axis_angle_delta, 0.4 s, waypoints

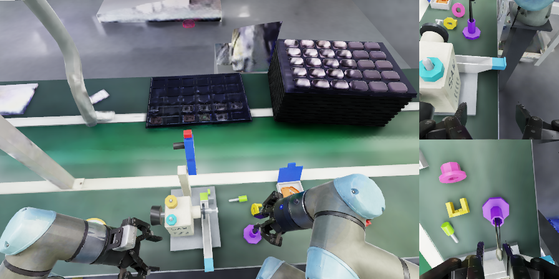R 233 -121 127, 10 37 -92, -97 26 0, 27. L 165 162 126, -6 -58 -81, -100 -3 9, 66. Camera 86 26 770, 56 -3 -83, -5 -100 0

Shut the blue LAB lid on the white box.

right position: 5.4 -4.1 1.8; rotation: -0.80 -0.22 0.56 7.6; gripper: 4.8
left position: 0.0 0.0 0.0; rotation: 0.23 0.97 0.10 0.1; gripper: 6.6
